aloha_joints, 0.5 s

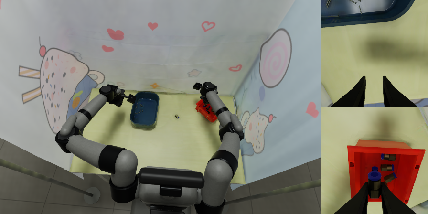R joints -52 20 -44 -61 -19 59 -71, 573 -223 107, 3 -1 -100, 80 -60 3, 17. L joints -53 61 -53 -95 -13 13 -75, 478 309 153, 1 0 -100, -99 13 -1, 22. Camera -100 34 1182, 49 2 -87, 8 -100 2
[-0.917, 1.059, -0.927, -1.652, -0.227, 0.232, -1.311, 0.24, -0.912, 0.353, -0.769, -1.061, -0.335, 1.022, -1.236, 0.19]

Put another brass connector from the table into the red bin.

[-0.917, 1.059, -0.927, -1.652, -0.227, 0.232, -1.311, 0.24, -0.819, 0.225, -0.625, -0.854, -0.428, 0.930, -1.136, 0.00]
